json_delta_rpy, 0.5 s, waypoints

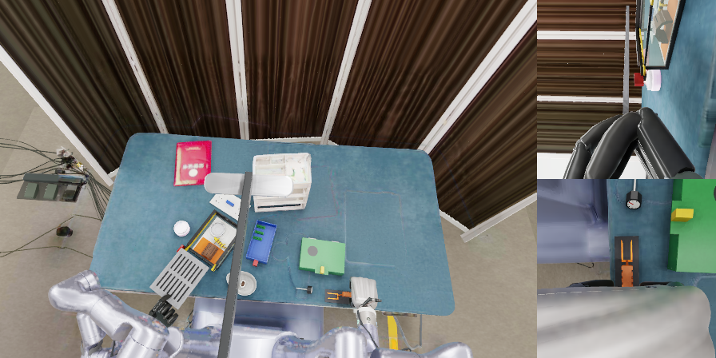R 201 -324 106, 1 30 -95, 100 -2 0, 30, tips -14 97 114, -32 118 142, -31 74 86, -43 74 67, -58 71 57. L 152 305 87, 100 -3 1, 1 0 -100, 3, tips 15 99 106, 42 102 135, 34 77 77, 47 83 63, 62 81 51. Camera 10 -39 1320, 45 3 -89, 8 -100 1

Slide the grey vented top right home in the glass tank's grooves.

{"right": {"position": {"x": 0.1, "y": 0.2, "z": -0.1}, "grip": 0.35, "thumb": {"thumb_x": 0.1, "thumb_y": 0.2, "thumb_z": -0.4}, "index": {"index_x": 0.1, "index_y": -0.8, "index_z": -0.2}}, "left": {"position": {"x": -0.7, "y": -5.6, "z": -10.3}, "rotation": {"roll": 0.0, "pitch": 0.0, "yaw": 0.6}, "grip": 0.00, "index": {"index_x": 0.0, "index_y": -0.1, "index_z": -0.1}}}
